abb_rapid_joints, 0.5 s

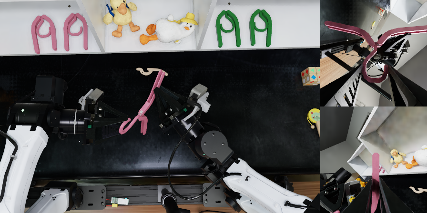R joints 45 64 14 56 7 38, 264 -20 255, 79 60 11, 53 -58 -62, 11. L joints -2 70 50 -63 76 -35, 188 76 235, -2 -97 -24, 48 -22 85, 46. Camera 67 -9 891, 24 -2 -97, -2 -100 1
T_ROB_R: MoveAbsJ [45.2,63.7,14.2,56.4,7.1,37.6], vmax, fine, tool0;
T_ROB_R: g_MoveTo 10.8;
T_ROB_L: MoveAbsJ [-2.4,70.3,50.3,-63.5,75.9,-35.2], vmax, fine, tool0;
T_ROB_L: g_MoveTo 46.2;

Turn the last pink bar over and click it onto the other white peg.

T_ROB_R: MoveAbsJ [47.5,63.5,13.5,56.0,1.6,39.3], vmax, fine, tool0;
T_ROB_R: g_MoveTo 0.0;
T_ROB_L: MoveAbsJ [-2.3,70.5,51.3,-63.0,76.7,-34.5], vmax, fine, tool0;
T_ROB_L: g_MoveTo 0.0;
